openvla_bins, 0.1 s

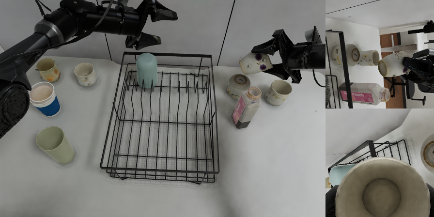R 274 -136 672, -60 -11 79, 56 64 52, 65. L 3 -208 633, 89 -2 45, 41 -39 -82, 89. Camera 686, 0 -55 -84

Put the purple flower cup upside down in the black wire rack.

119 123 127 124 120 137 133 130 128 126 128 140 125 227
